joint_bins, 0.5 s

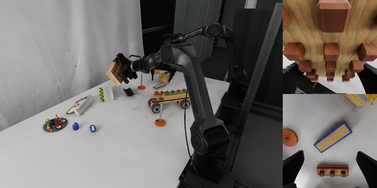R joints 15 121 -88 3 57 70, 419 -189 69, 11 6 -99, -84 -53 -13, 99. L joints -30 129 -93 -51 -20 -75, 571 16 176, 92 -25 -29, 37 39 84, 95. Camera -47 715 497, 50 -73 -47, -83 -56 0

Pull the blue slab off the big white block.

135 118 140 108 120 79 255 128 128 128 128 128 128 140
